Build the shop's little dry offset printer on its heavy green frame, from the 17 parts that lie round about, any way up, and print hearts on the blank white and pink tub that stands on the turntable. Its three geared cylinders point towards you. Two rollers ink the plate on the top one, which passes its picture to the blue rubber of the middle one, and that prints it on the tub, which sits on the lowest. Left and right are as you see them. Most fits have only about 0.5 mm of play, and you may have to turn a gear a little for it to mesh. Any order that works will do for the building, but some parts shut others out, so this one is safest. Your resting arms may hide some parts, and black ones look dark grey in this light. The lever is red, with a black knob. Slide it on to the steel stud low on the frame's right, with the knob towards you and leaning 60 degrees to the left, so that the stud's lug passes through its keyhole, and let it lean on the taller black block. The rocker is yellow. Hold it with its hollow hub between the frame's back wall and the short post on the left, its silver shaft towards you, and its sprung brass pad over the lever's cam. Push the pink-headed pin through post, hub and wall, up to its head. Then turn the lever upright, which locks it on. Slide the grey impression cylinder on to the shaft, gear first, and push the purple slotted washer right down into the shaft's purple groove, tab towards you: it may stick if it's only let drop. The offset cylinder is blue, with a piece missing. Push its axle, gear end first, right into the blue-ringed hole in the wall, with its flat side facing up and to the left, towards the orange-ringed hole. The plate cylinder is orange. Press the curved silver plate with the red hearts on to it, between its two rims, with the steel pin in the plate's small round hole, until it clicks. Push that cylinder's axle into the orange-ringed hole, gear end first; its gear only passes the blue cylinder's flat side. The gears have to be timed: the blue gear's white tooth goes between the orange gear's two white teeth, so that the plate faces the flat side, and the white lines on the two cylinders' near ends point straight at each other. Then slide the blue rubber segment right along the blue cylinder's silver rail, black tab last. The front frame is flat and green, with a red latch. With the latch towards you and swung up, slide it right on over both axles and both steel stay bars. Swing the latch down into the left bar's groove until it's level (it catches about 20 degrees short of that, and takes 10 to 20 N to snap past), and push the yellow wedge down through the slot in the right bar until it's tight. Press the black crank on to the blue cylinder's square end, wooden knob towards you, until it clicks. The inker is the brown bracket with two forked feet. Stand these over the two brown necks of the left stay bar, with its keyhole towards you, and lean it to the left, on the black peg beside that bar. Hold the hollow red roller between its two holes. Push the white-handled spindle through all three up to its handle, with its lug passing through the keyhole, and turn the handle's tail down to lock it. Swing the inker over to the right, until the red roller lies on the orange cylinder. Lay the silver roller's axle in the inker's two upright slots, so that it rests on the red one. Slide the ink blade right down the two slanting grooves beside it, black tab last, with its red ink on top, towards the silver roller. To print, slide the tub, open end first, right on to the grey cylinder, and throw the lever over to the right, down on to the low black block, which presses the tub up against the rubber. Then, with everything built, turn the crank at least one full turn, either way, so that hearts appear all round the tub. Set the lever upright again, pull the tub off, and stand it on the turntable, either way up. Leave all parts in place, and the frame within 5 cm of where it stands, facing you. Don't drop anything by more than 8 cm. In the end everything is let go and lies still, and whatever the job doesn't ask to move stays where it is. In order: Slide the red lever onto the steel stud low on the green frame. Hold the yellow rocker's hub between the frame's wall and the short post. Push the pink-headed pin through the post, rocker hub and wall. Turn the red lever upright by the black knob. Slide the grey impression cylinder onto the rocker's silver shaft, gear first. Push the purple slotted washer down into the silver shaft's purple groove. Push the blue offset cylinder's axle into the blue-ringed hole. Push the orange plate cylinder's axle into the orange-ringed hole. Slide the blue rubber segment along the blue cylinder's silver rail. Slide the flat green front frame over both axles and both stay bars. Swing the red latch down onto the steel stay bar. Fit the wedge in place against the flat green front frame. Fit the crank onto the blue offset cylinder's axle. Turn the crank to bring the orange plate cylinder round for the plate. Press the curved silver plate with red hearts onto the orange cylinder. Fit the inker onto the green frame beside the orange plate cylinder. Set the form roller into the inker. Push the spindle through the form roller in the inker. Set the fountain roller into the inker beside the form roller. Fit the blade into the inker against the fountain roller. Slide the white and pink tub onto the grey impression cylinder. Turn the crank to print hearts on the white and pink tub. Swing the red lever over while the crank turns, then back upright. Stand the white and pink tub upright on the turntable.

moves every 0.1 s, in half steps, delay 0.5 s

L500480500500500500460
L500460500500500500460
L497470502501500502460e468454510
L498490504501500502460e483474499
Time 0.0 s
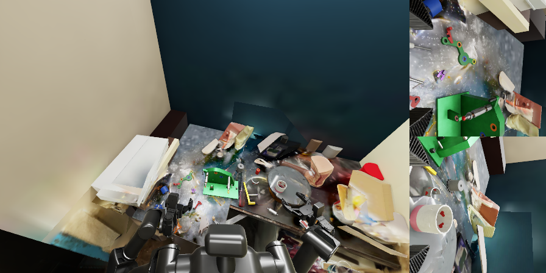C545 R629748367464527590593500537106e602774263 L464749363515557581599499483105e402749272

L500500500500500500462
L502502499500500500473
L502502499500500500485
L502502499500500500495
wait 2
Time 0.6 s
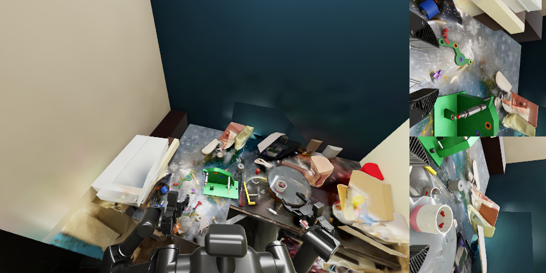C545 R629748367464527590593500537106e602774263 L464744363515557581599499483047e398744273

hold
L503504501e499498498
L505512504499502498500e496494493
L510526506497506499500e493490488
L512540509496508500500e489484486
L518554510494512501500e487480482
L520564507494514501500e486476480
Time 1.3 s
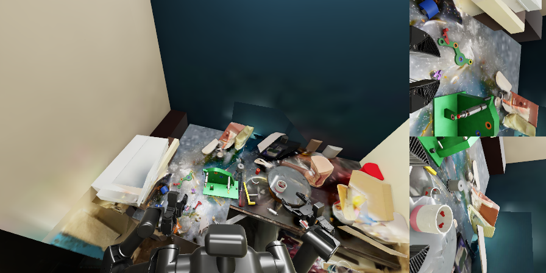C545 R629748367464527590593500537106e602774263 L464744363515557581599499483033e398743273

L522570501495518503500e487474478
L523576496493520504500e486472480
L523578488491522505500e486470485
L524578478491526505500e486470485
L523574472491526505500e489472486
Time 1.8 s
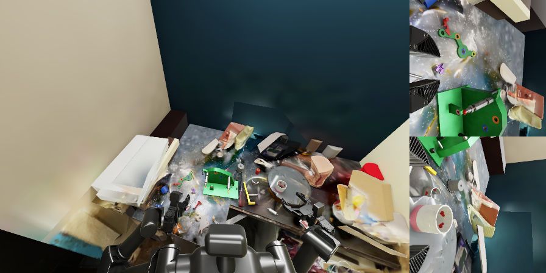C545 R629748367464527590593500537106e602774263 L469754366522558578597498474033e396740270

L519568470491524505500e489476490
L517558469493520504500e491480493
L512544474495516503500e494484494
L508528481495510503500e496490498
L500512493e498494501
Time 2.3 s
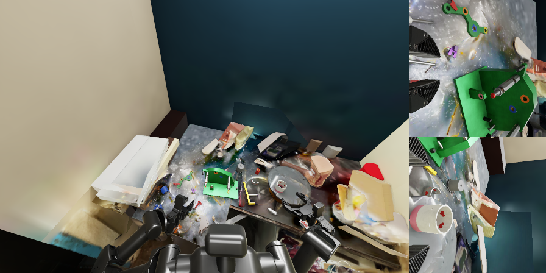C545 R629748367464527590593500537106e602774263 L476772363536562569588500453033e393733266

L497504499
hold
hold
hold
hold
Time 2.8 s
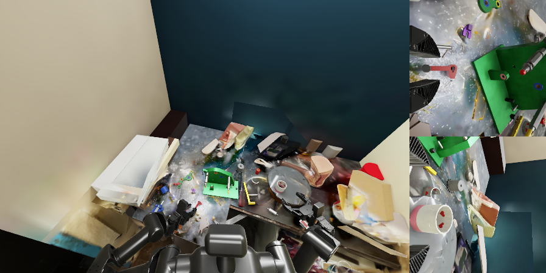C545 R629748367464527590593500537106e602774263 L479781358543566562582500443033e391730265

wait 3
L504508507
L511516514
L508514514
L511514514
L512514516
L512516516
L512514516
L513512513
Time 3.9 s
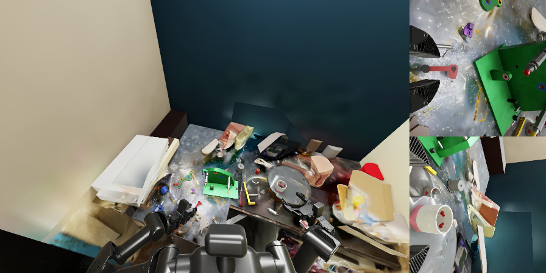C545 R629748367464527590593500537106e602774263 L480784359543566561582500443033e392731268

L508506509
L505506509
L508508509
L510508508
L508506509
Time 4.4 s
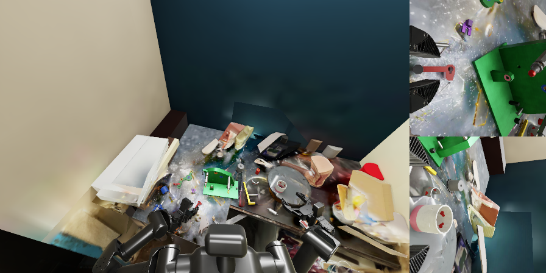C545 R629748367464527590593500537106e602774263 L483788363543566561582500443033e394736271

L507506508
L507506508
L507506508
L506506506
L508504505
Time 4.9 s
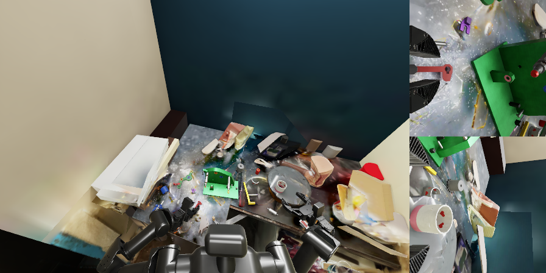C545 R629748367464527590593500537106e602774263 L484790365542566562582501443033e396740273

L507504503
L506502506
L505504504
L506504506
L505504504
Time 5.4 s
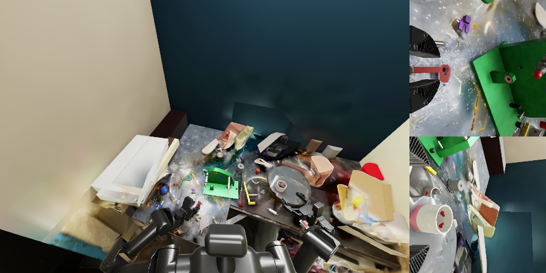C545 R629748367464527590593500537106e602774263 L485791367543566562582501443033e398743274

L505502504
L507502503
L508502505
L506504506
L503504505
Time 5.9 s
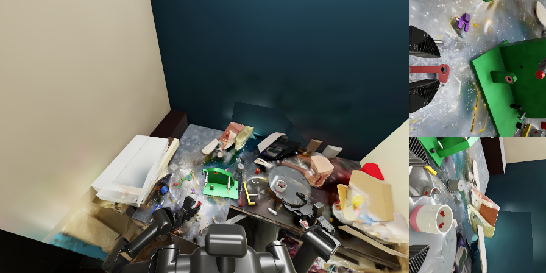C545 R629748367464527590593500537106e602774263 L486792368542566562582501443033e399744275

L504502502
L503498501
hold
hold
hold
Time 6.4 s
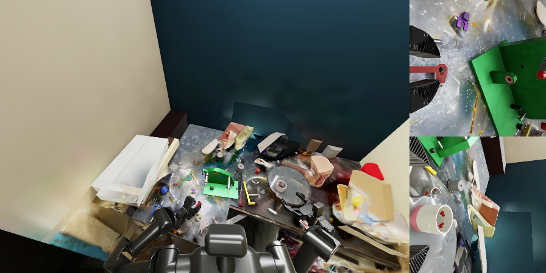C545 R629748367464527590593500537106e602774263 L486794369542566562582501443033e400746275

hold
L503498501499500498468
L503500501499500498468
L501500502500500500478
L500500500500500500491
L500500500500500500491
L500500500500500500491
hold
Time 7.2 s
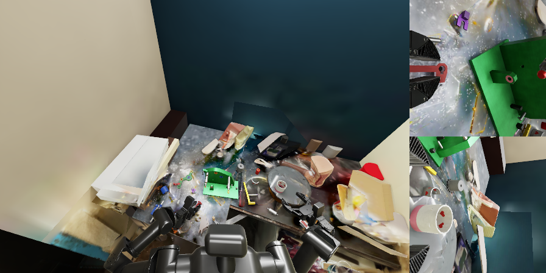C545 R629748367464527590593500537106e602774263 L487793369543566561582500443010e400746276

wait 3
L501480502
L501458502
L523442512508508505491
L545440517511518510491
L548456513510518508491
L534472514510514508491
L528484509507512508491
L528484509507512508491
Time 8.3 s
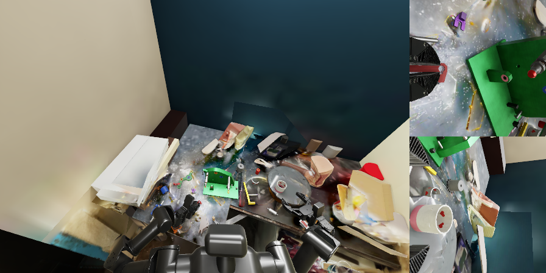C545 R629748367464527590593500537106e602774263 L488788369543567561581502441010e401746279

L527486510507512508491
L517490506505508504491
L517492506506508506491
L525494506508512509491
L532492507510514508491
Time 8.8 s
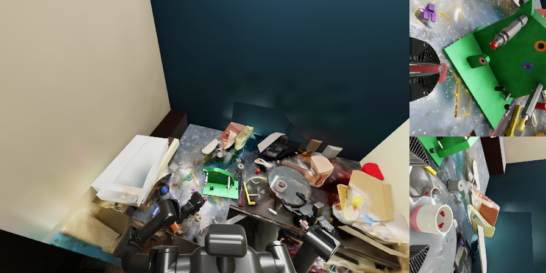C545 R629748367464527590593500537106e602774263 L497781371546566559572512432010e405748291

L529492506510514508491e503482533
L529494506511516510491e503478536
L527494510513516513491
L529494506513516513491
L524494502508512509491
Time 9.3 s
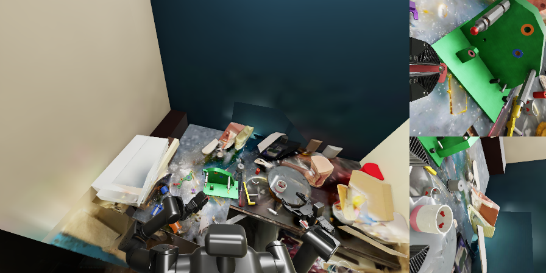C545 R629748367464527590593500537106e602774263 L502779374547566559564521426010e409748298

L523498503509512511491
L527498507514514512491e505474532
L530498503514516512491e503470533
L525500506516516516491
L527500507517516518491
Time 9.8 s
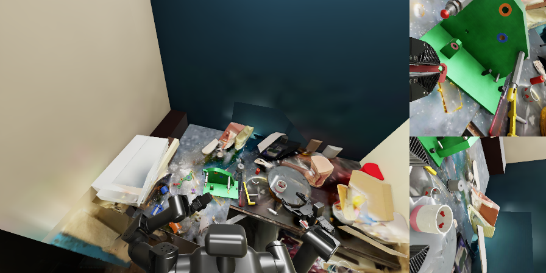C545 R629748367464527590593500537106e602774263 L509778375548565559552533421010e411745306

L528500500513516513491
L527500502515516514491
L527500507519516517491
L528504500514514512491
L524504502515514514491
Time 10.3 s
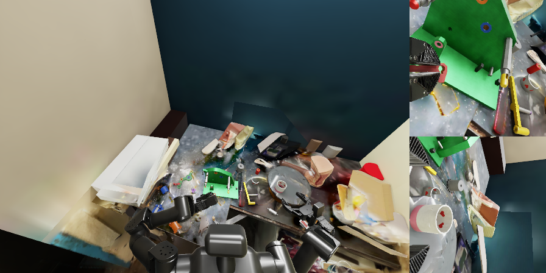C545 R629748367464527590593500537106e602774263 L515777378547563562537550422010e413740313

L526504505520516518491e518468534
L523504503515512514491
L521506504517512513491
L524504509522514517491
L520506502515512514491
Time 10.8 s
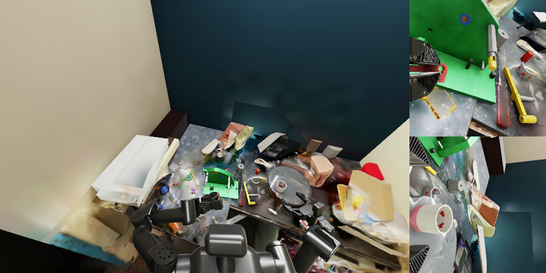C545 R629748367464527590593500537106e602774263 L521778379548559565520565426010e417735320

L518506503517512513491
L521508508522514517491
L520508502514512512491
L517506506517510513491
L521506508524512516491
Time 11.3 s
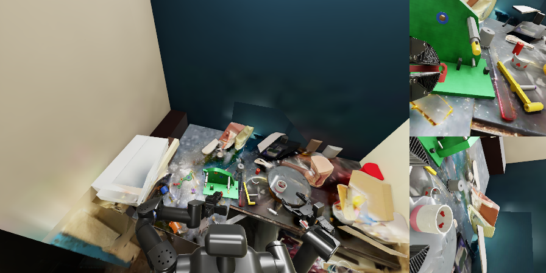C545 R629748367464527590593500537106e602774263 L527778380548555569503577436010e422730327

L518508503517510513491
L515510505517510513491e529476522
L520508509526514517491
L516508504517510513491
L515510505517508513491
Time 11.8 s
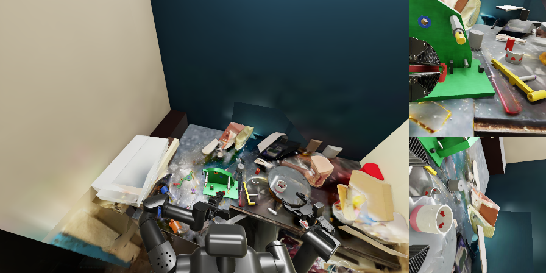C545 R629748367464527590593500537106e602774263 L532780382549548573486586452010e428725332

L521510508525512515491
L515510502517510513491
L510512506517508513491
L517508509523510514491
L515512502517510513491
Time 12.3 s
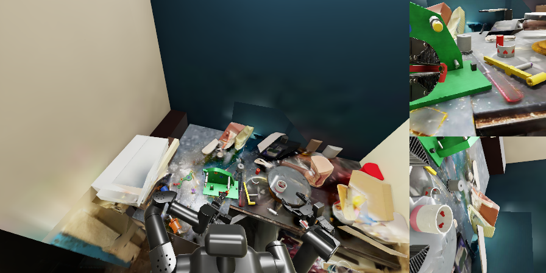C545 R629748367464527590593500537106e602774263 L536781383550542575474591466010e436721337

L513510506516508511491
L512508509518508510491
L515510505515508510491
L511508507514508508491
L509504511510506506491
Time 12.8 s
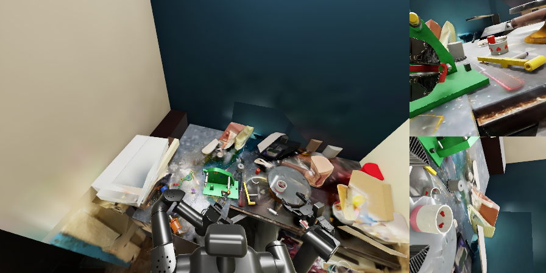C545 R629748367464527590593500537106e602774263 L541784384553535577460591487010e446719341

L503504512505502504491
L504500511504502502491
L506502510
L504502511504502502491
L503500510
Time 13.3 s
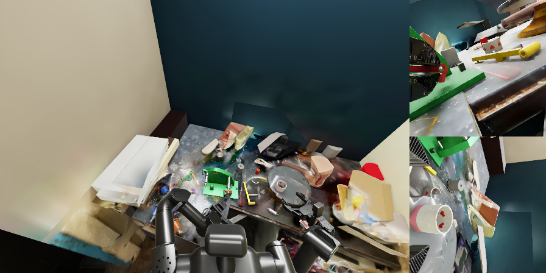C545 R629748367464527590593500537106e602774263 L544786386556529578453588501010e452718342

L502500508
L504500507503500501491e496510498
L504500507e496512498
L499506505501500502491
L501502509
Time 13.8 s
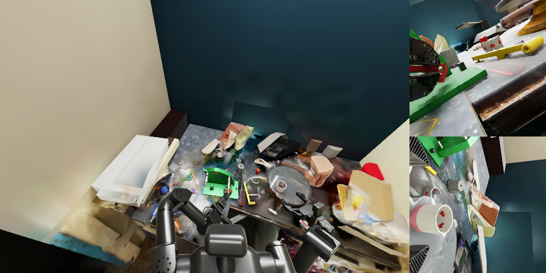C545 R629748367464527590593500537106e602774263 L545786389556528578452587503010e454718342

L502502508503502501491
L504500507
L501502506504502502491
L504500507
L504500507e493512497
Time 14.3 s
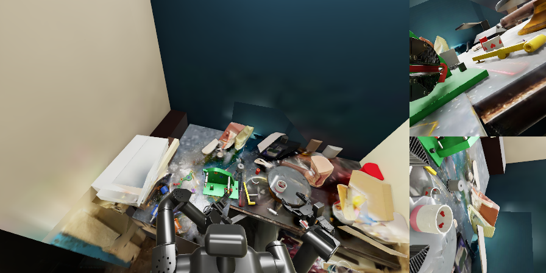C545 R629748367464527590593500537106e602774263 L546787390556527578451587505010e454719342

L504498507e491514496
L498504504
hold
hold
hold
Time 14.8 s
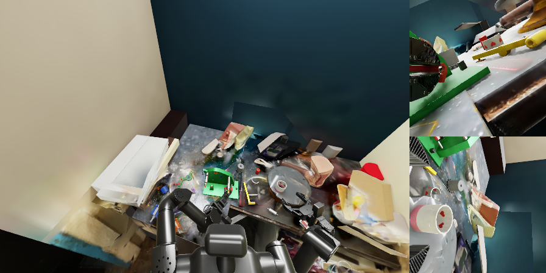C545 R629748367464527590593500537106e602774263 L547786392557526578450586508010e454719342

L499502498
L498504497500502500491
L498504497
L498504497
L501502495500502500491
L501502497
L501500502e485510495
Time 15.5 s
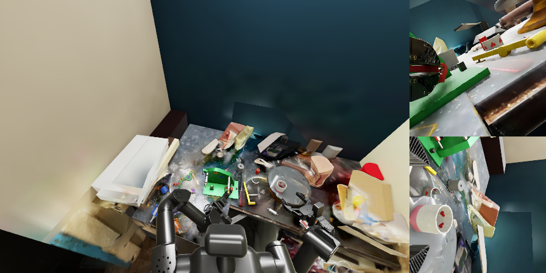C545 R629748367464527590593500537106e602774263 L547787392557526578450586507010e453720342

L500498504e484512496
L497504507
L501502506
L501500506
L500500504
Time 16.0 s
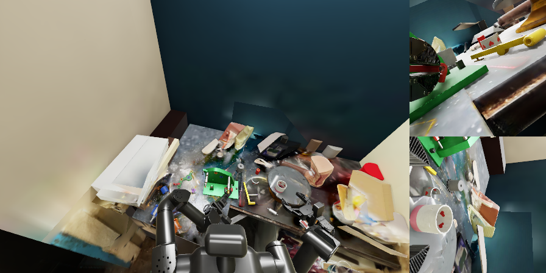C545 R629748367464527590593500537106e602774263 L547787392558526577450586508010e452721341

L501500506
L500500507e488508496
L501498509e488510496
L498500508
L501498509
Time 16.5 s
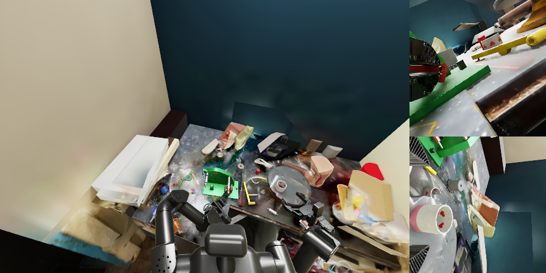C545 R629748367464527590593500537106e602774263 L547788393558526577450586508010e451722341

L499498510
L499498510
L501498509
L500498507
L499498505e491508496
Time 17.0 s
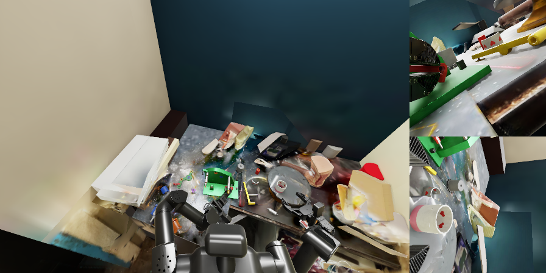C545 R629748367464527590593500537106e602774263 L547788394558527577450586508010e449723340

Le491508496
hold
hold
hold
L498498501500500500514
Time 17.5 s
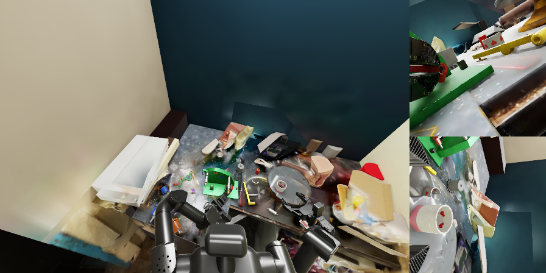C545 R629748367464527590593500537106e602774263 L548788396558527577450586508010e449723340

L498500501500500500508
L498500501500500500506
hold
hold
hold
hold
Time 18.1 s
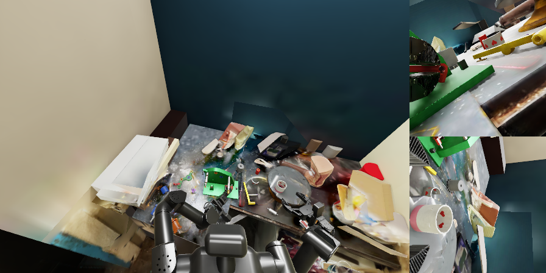C545 R629748367464527590593500537106e602774263 L547788396558527577450586507017e448724340

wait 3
L501500495
L501500490
L500500488499500498500
L500502488
L498502489
L499502491497502499500
L499502491e487512494
L498500492e487514494
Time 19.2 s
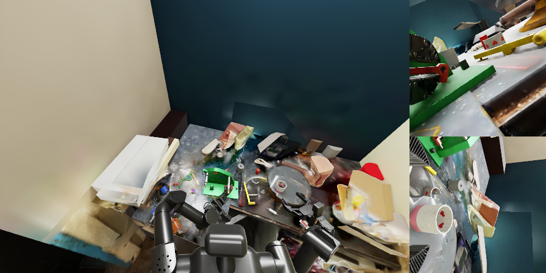C545 R629748367464527590593500537106e602774263 L547788395558527577450587508017e448724340

L498504492
L502504492493502492500
L502504492487504487500
L498504497489502490500
L501502497486502485500
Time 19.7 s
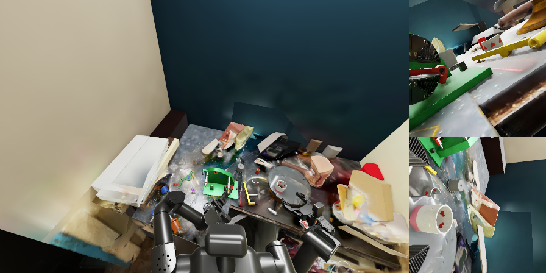C545 R629748367464527590593500537106e602774263 L547787393559527576451587507017e446725339

L505502492480506479500
L501502497478506478500
L502502503479506477500
L502502503479506477500
L498504504478504478500
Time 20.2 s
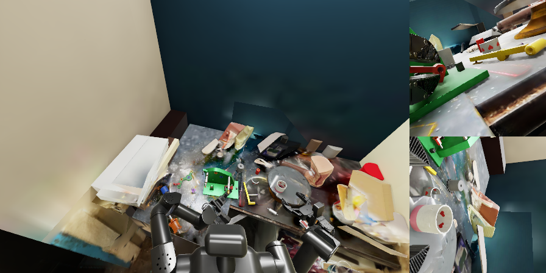C545 R629748367464527590593500537106e602774263 L548788392564527572460591501017e440727337

L498500504487502487483
L498500504498500497483
L500502500500500500490
hold
hold
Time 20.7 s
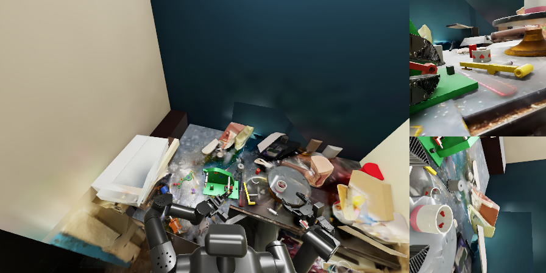C545 R629748367464527590593500537106e602774263 L549788391574527562478596484017e432729333

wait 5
L501502502
L503502505
L503502505
L503500505
L503500505
L505500504
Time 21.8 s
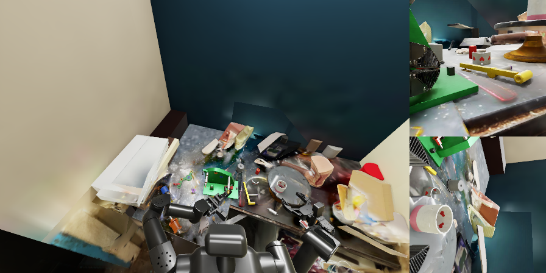C545 R629748367464527590593500537106e602774263 L549789392574526562480597483000e431730332

L503500505
L503500505
L501500506
L501500506
L501500506
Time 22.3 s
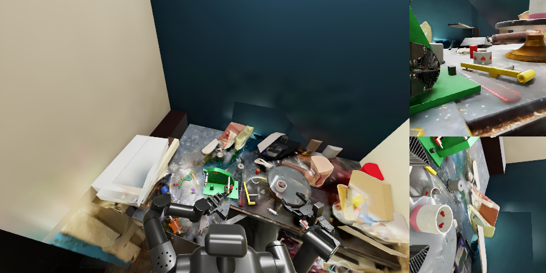C545 R629748367464527590593500537106e602774263 L549789393574526561480597483000e431730332

L501498509
L501498509
L501498509
L501498509
L501498509
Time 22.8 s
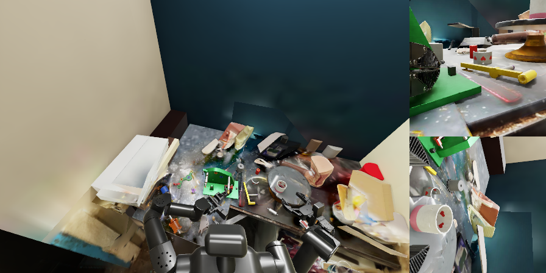C545 R629748367464527590593500537106e602774263 L550789394575526561480597483000e432730333

L501498509
L501498509
L499498510
L499498510
L500498512
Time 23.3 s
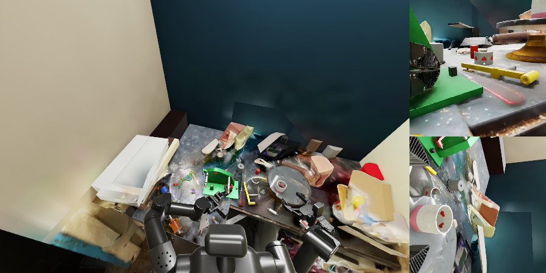C545 R629748367464527590593500537106e602774263 L550789395575526561480597483000e433730333

L500498512
L499498510
L501498509
L502498511
L500496512
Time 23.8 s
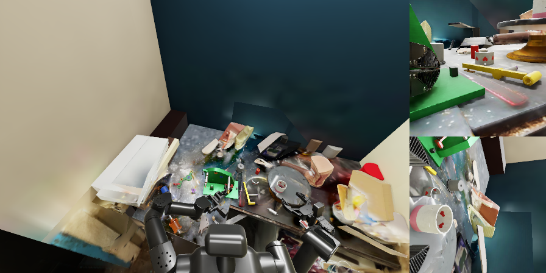C545 R629748367464527590593500537106e602774263 L550789397575526561480597483000e433730333

L500500500
L500500500500500500500
hold
hold
hold
